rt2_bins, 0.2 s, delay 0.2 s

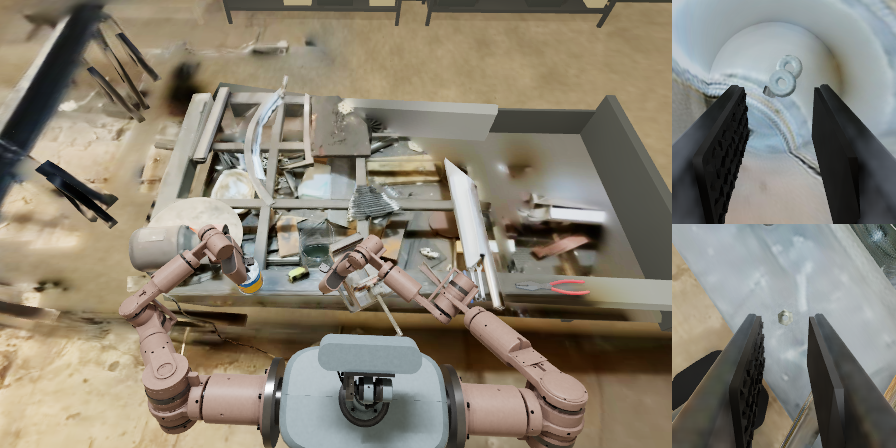R 468 113 44, 20 33 -92, 85 -53 -1, 19. L 465 409 77, 4 -14 -99, -94 -34 1, 28. Camera -89 38 1318, 54 3 -84, 4 -100 -1

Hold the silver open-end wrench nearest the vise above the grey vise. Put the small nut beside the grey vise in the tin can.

0 129 94 148 121 132 127 130 127 114 153 128 128 129 171
